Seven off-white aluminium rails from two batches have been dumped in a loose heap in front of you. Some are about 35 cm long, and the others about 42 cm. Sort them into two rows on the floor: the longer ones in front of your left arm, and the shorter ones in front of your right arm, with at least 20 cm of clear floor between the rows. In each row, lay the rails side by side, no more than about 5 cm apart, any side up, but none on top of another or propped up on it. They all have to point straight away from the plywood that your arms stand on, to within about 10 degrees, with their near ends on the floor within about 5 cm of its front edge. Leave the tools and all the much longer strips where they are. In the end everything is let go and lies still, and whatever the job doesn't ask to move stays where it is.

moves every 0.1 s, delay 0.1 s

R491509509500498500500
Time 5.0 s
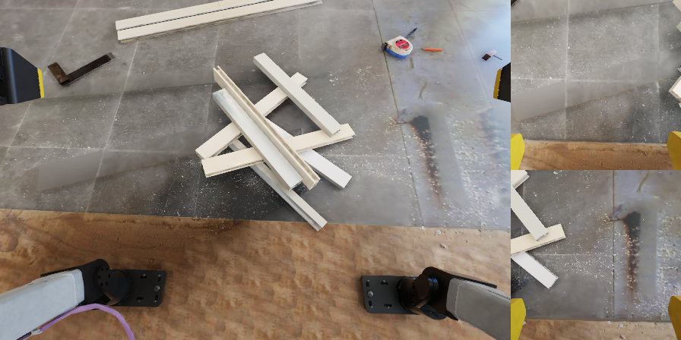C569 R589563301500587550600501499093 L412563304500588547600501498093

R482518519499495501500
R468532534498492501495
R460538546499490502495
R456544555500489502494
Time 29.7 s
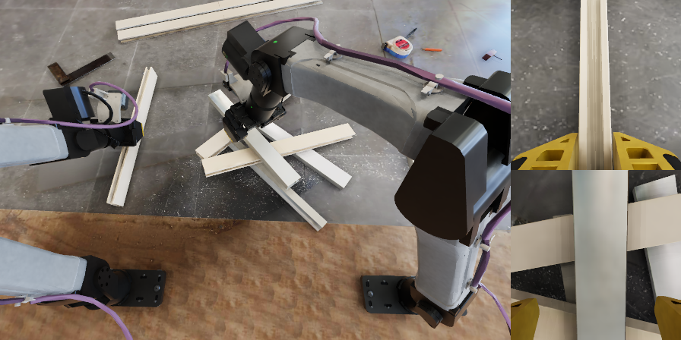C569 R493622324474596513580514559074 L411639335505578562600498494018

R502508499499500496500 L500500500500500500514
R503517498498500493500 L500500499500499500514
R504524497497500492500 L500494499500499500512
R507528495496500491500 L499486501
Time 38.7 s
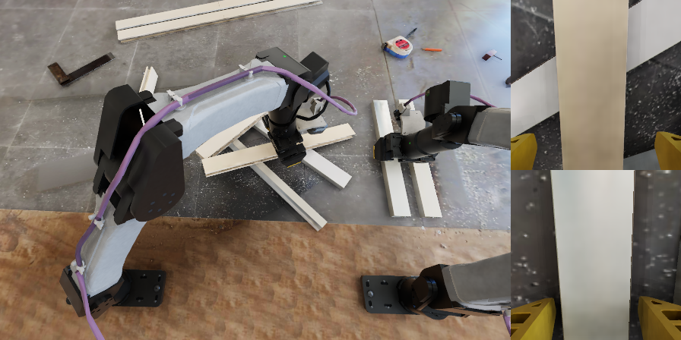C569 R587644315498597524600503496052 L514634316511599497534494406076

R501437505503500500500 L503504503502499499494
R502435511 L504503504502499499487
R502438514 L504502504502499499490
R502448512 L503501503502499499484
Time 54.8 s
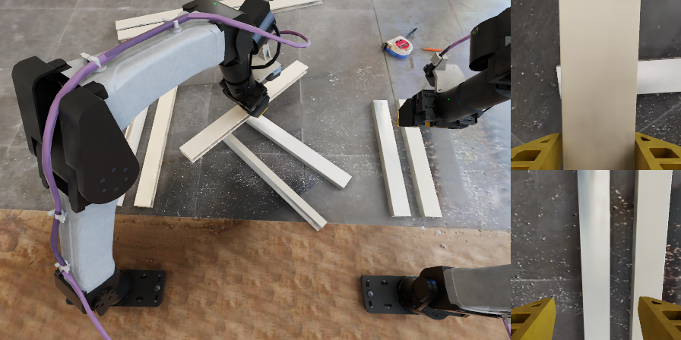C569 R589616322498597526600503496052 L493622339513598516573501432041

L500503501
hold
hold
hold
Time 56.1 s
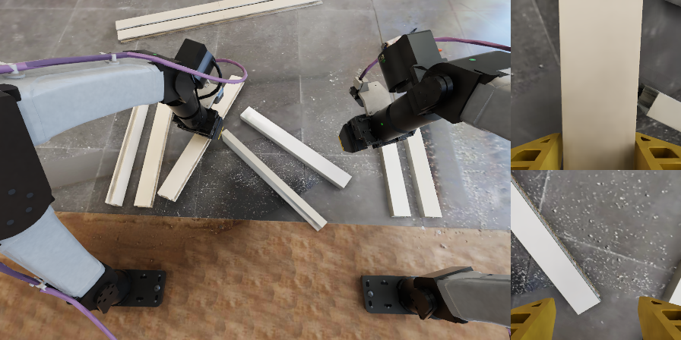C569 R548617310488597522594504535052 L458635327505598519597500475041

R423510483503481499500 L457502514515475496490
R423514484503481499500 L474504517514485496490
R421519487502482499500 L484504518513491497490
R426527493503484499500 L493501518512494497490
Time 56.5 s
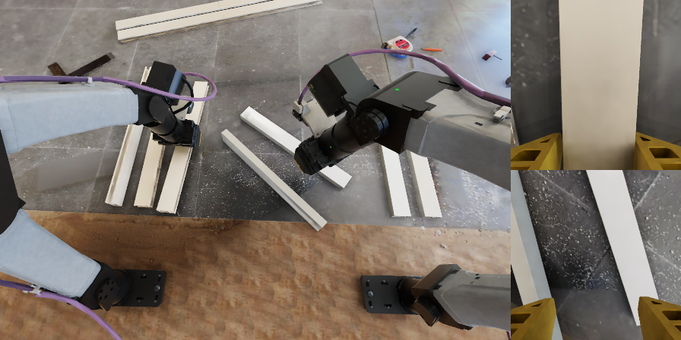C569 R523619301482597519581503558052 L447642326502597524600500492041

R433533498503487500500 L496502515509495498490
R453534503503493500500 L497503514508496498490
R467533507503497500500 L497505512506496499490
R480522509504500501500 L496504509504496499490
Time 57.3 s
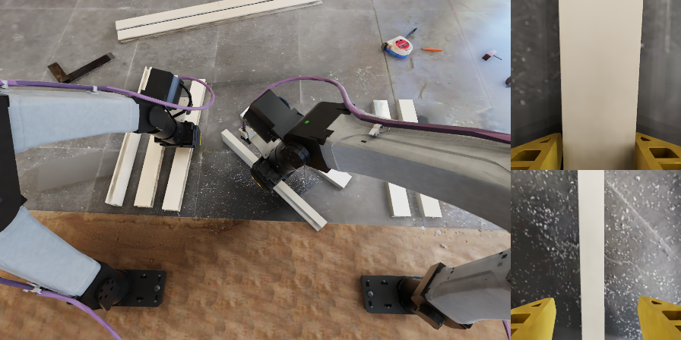C569 R506628299479596518573503569052 L447645328503596529600499493041

R493510503 L496500507503496500490
R494509502 L496499506503497500490
R496506502 L496499505502497500490
R498502502 L497500503
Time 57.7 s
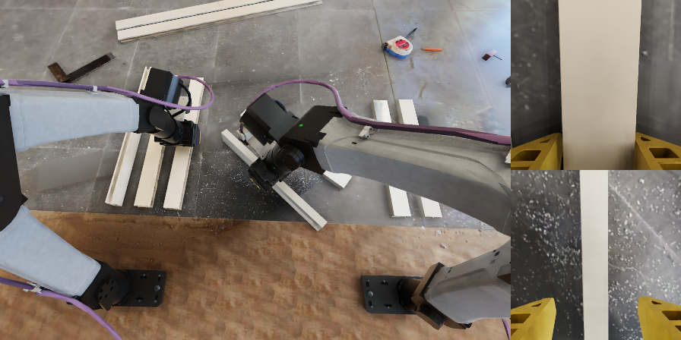C569 R504631299480596519573502569052 L446645330502595531600499495041

hold
hold
hold
hold
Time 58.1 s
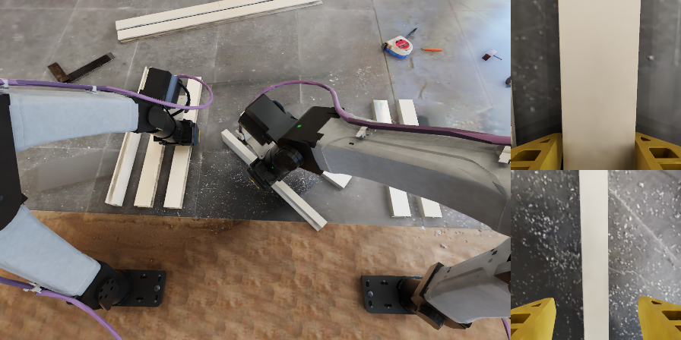C569 R504631300480596519573502568052 L445645330502595531600499496041

hold
R502505497498500498500 L500499500500500500514
R502509495496500497500 L500499500500500500513
R504515493494500495500 L500494499500500500510
R506519491493500494500 L500489497
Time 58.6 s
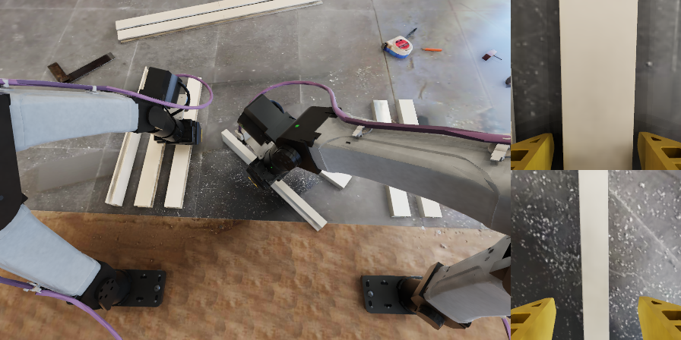C569 R504633300481596518573502568052 L446644331502594533600499497053

R507518490494499494500 L500476496
R508515490494499495500 L499463496
R507510491495499496500 L500448497
R506507491496499496500 L501436499
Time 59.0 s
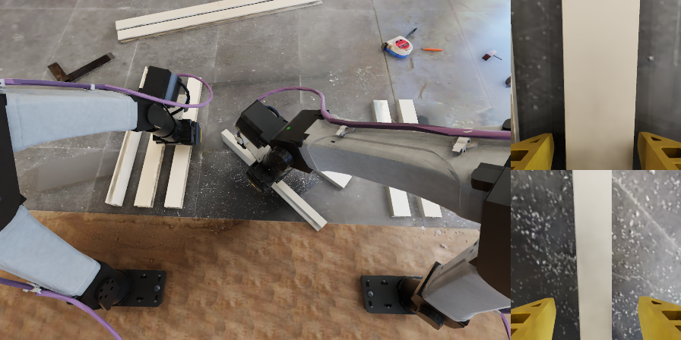C569 R504637300484597516573501568052 L445641330502595531600499497053

R506505492496499497500 L494430498
R505503493497499497500 L486431493
R505502493497499498487 L465445490496501501500
R505502493497499498487 L450457487496502501500
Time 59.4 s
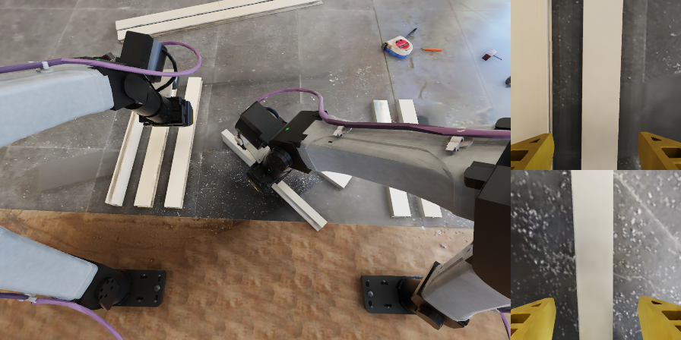C569 R504637299484598515573501568046 L442623334501593536600499500053

R505502493497499498482 L452473485495504501500
R504501494498499498489 L464481485495506500500
R503501495498500499472 L489484488497509499500
R502500497499500500478 L504484490498509497500
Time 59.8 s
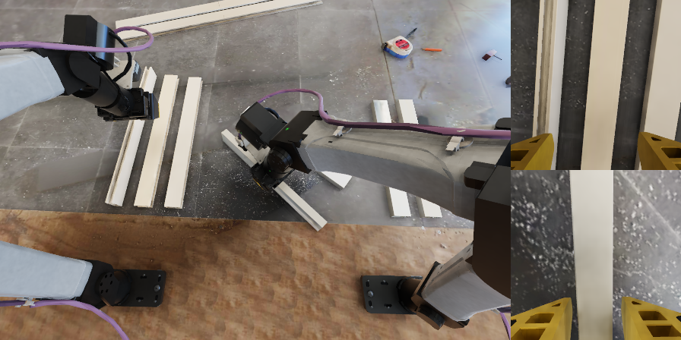C569 R505638298486598514573501568018 L424620333496595532600502505053

R501495498499500500489 L510483492499508497500
R501490498500500500489 L510483493500507497500
R497478502500500500489 L510482493500506497500
R493466506 L509482494500506497500
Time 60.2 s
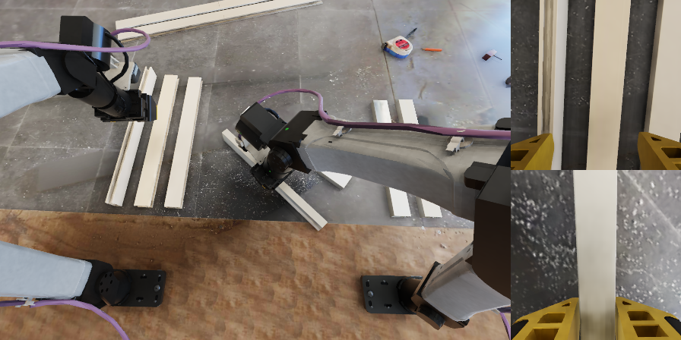C569 R505637298486598513573501568018 L424620332497595531600502502053

R486456513 L507483495501505498500
R481453518 L506488497501503498500
R487469512 L504495497
R497489503 L503501498
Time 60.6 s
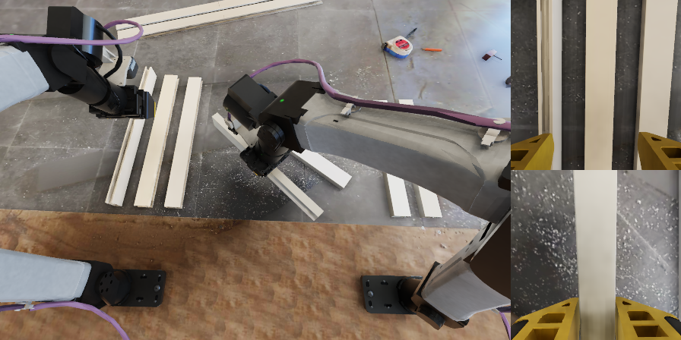C569 R498622305483597516573501568018 L426615331501594533600500498053

R506504495496500497490 L502503499
R505505495497500497490 L501502500
R501502499 L500502501
L500502501
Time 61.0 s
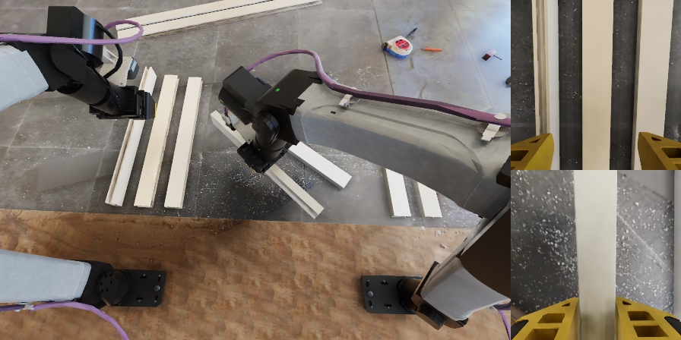C569 R500623303486598513573501568018 L426615331501595532600499498053

R498499501 L500502501
R498499502 L500502501
R498499502 L499502501
R498499502 L499502501
R498499502 L499502501
R498499502 L499502501
R498499501
R499499501
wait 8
R513500503500503501490
R526502505500507500490
R547503507501513501490
R564501511502519501490
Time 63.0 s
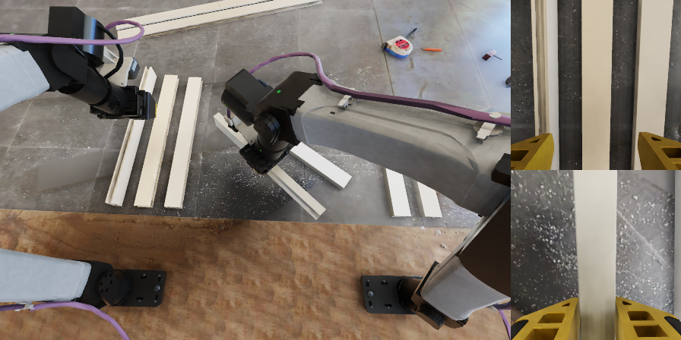C569 R505627303490599511575501566018 L426615331501595532600499498053

R574493515504525504490
R574488520507528505490
R575491520508530504490
R576495518507530503490
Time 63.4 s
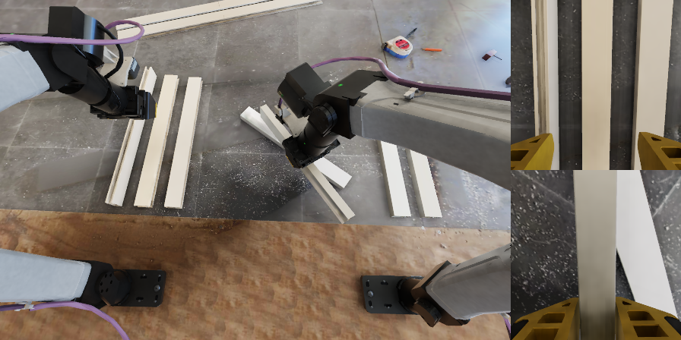C569 R527627307492599513589501546018 L426615331501595532600499498053

R577497517507530502490
R579497516507530501490
R575499515507527500490
R572501514507525500490
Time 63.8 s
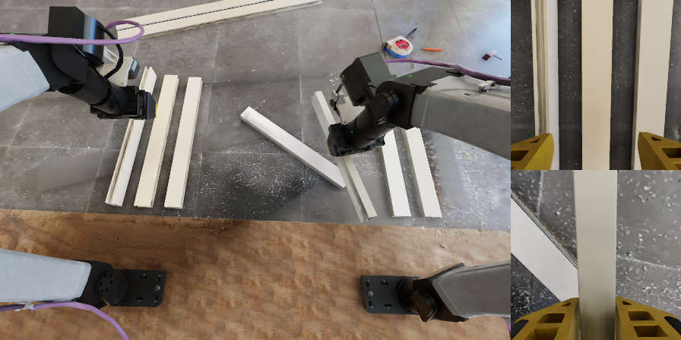C569 R551628313495598517599502516018 L426615331501595532600499498053

R558509511507518499490
R546515509506512499490
R529519506505505499490
R519523505504501498490
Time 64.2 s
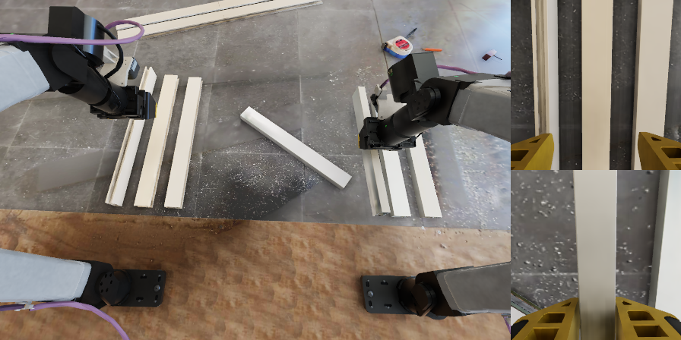C569 R569631316498598521600503495018 L426615331501595532600499498053

R511525502503499498490
R508526500
R506521499
R506517500
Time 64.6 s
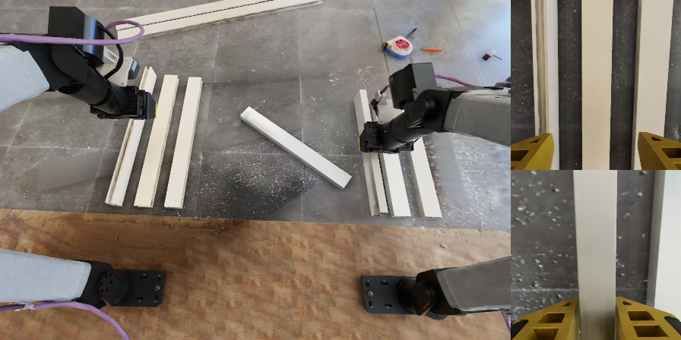C569 R571637317499597523600502496018 L426615331501595532600499498053

R506513499
R506510498
R506508497
R506507496
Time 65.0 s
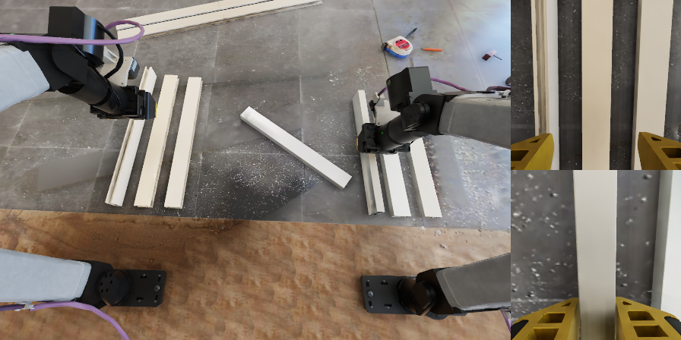C569 R571639319499597525600503496018 L426615331501595532600499498053

R506508495
R506508494
R506507495
R504504497
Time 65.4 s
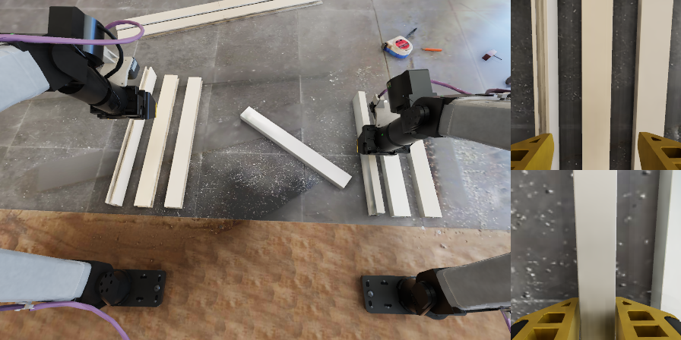C569 R572640318499597525600502496018 L426615331501595532600499498053

R503502498
R503502498
R502502498
R502502498
R501501499499500500514
R500500500500500500513
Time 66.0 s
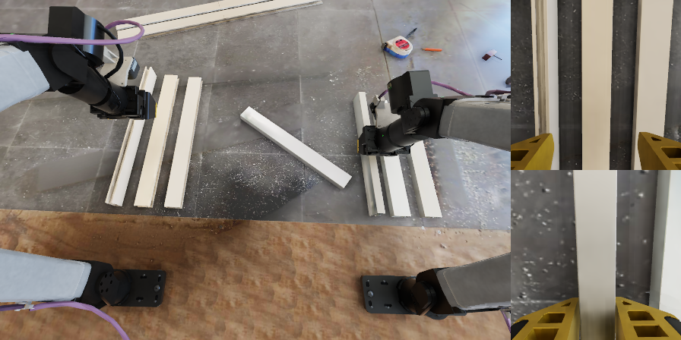C569 R572640318499597525600502496020 L426615331501595532600499498053

R500494500500500500511
R499488499
R499475499
R499462499
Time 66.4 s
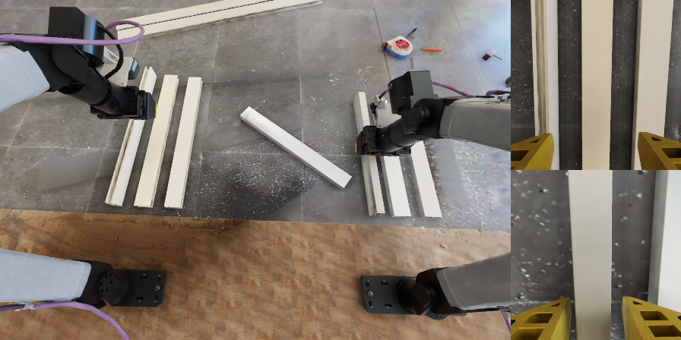C569 R572640318499597525600502496030 L426616331501595532600499498053

R499438500
R499417502
R485421501502495500507
R471437496500490500507
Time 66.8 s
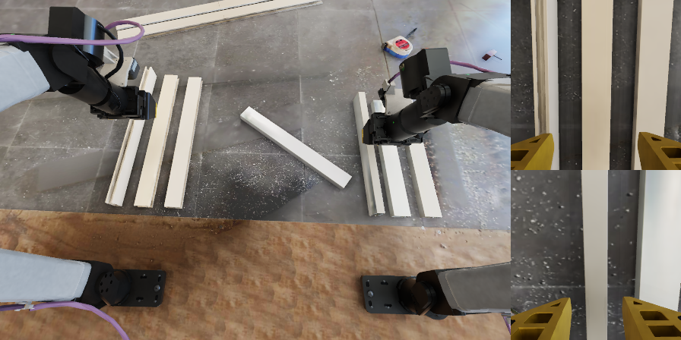C569 R572622322499596529600502496033 L426616331501595532600499498053

R450471491498478499522
R431493490497468499519
R425506495499462499528
R424513502501459500519
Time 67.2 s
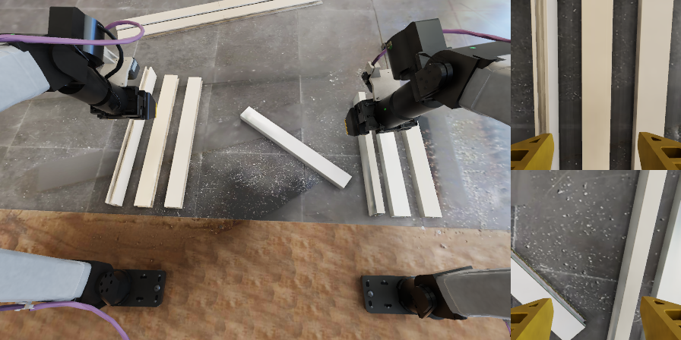C569 R555619320494596527597500523064 L426616331501595532600499498053

R425519509503457501513
R422519515506456504500
R427520518507460506500
R433521518507465507500
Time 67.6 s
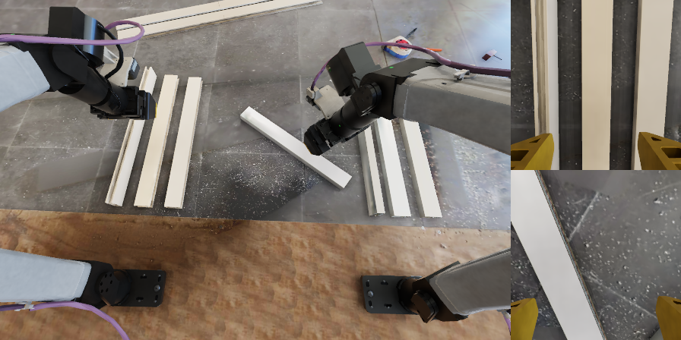C569 R536630320487597521579497561076 L426616331501595532600499498053

R448516516506476507500
R459510514505484507500
R470499511504491507500
R476491509503494507500
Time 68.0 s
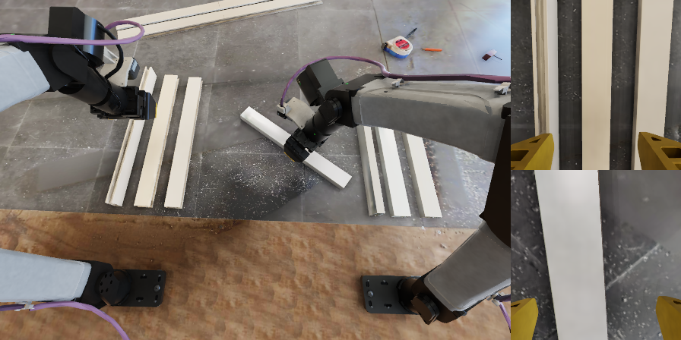C569 R527639323482596520567497574076 L426616331501595532600499498053

R480488506502496507500
R481489504502497506500
R482490503501497506500
R483490502501497506500
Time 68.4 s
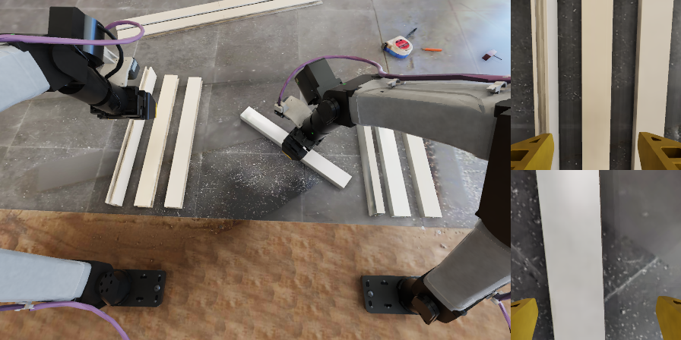C569 R526638324481596522566496575076 L426616331501595532600499498053

R485491502500498505500
R490495500500498503500
R495498499
R499501498
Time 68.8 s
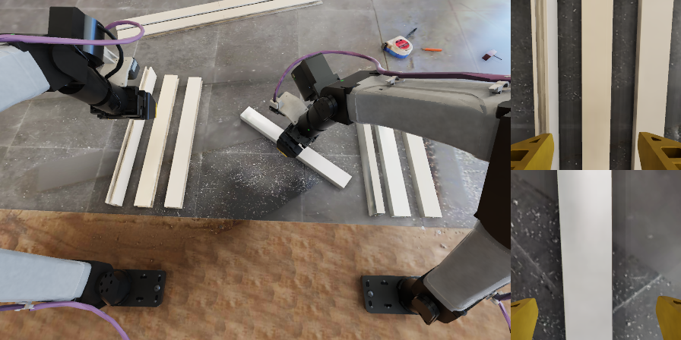C569 R522636325475594522564499577076 L426616331501595532600499498053

R501501498
R502501499
R502501499
R502501499
R502501499
R502501499
R502501499
R502501499
R502501499
R501501499
R501501499
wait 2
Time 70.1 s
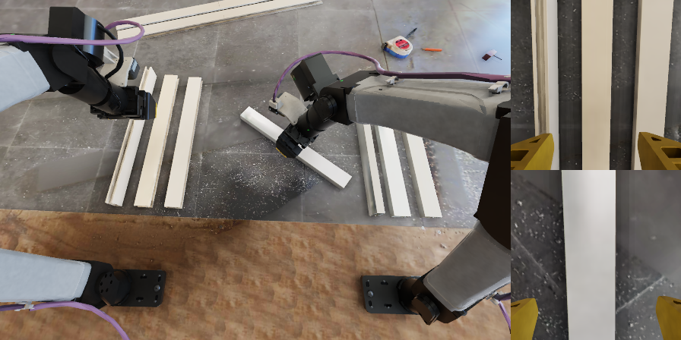C569 R522636324475594522564499577076 L426616331501595532600499498053

hold
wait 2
R502510498498501499500
R503520496496501498500
R504526495494501497500
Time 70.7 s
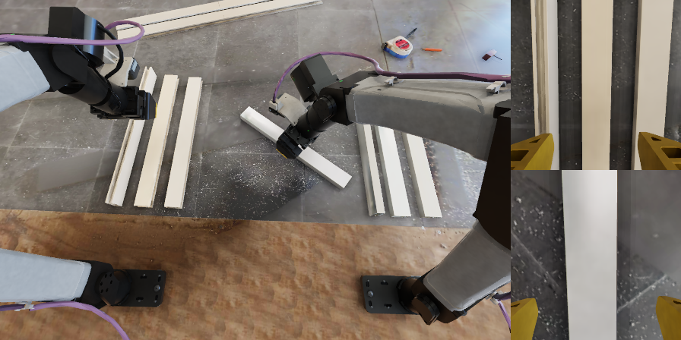C569 R522638324476595520564500577076 L426616331501595532600499498053

R504527494494501496500
R503517497496501498500
R502507500
R500500502501500500494
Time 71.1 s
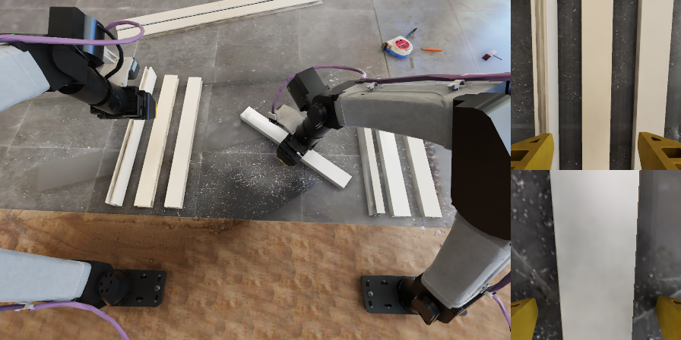C569 R523645322480597514564502577076 L426616331501595532600499498053

R500500502501500500494
R500499502501501500487
R500499502501501500490
R500499502501501500484
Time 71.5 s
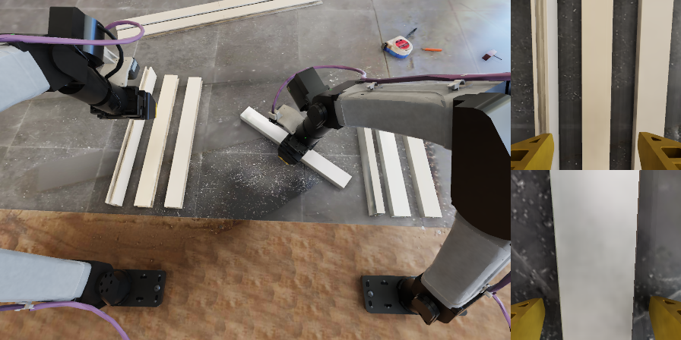C569 R523645322480597514564502577062 L426616331501595532600499498053

R500499502501500500489
R501499502501500500468
R500499502501500500474
R500494502501500500486
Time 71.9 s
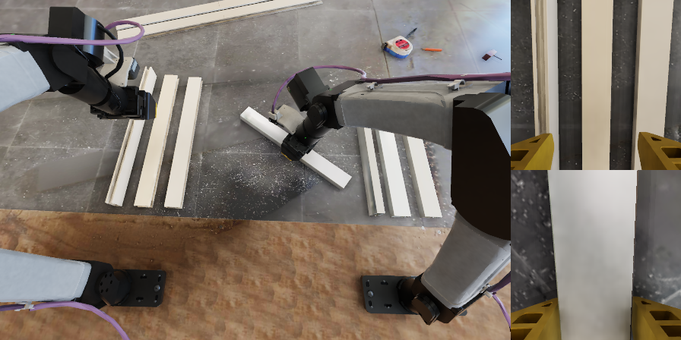C569 R523645322480597514564502577040 L426616331501595532600499498053

R500489502501500500485
R497476506501500501485
R495464511
R491455518
R490453521
